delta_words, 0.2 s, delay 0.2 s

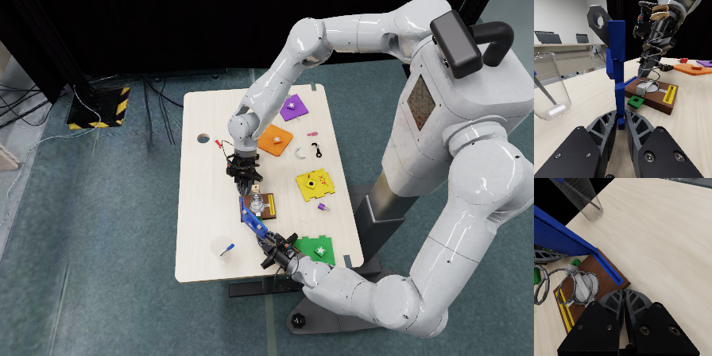R -83 1059 553, -7 84 -54, -76 30 57, 0. L -25 1054 397, -66 34 68, 73 3 69, 9. Camera 1071, 0 86 50, 100 0 0

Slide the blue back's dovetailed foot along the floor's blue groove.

R right 7 up 4 near 17 tipnear 2 ccw 1 tipright 1 L right 5 up 9 away 32 tipaway 2 cw 3 tipleft 1 close 9
